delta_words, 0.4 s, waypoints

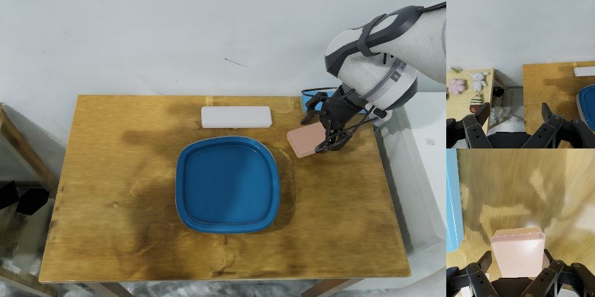R 271 836 506, -39 91 -15, 33 -1 -94, 87. L -363 443 338, -3 86 51, 100 3 0, 88. Camera 852, 4 87 49, 100 -5 0

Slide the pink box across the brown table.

R left 1 down 1 near 4 tipaway 1 ccw 2 close 39
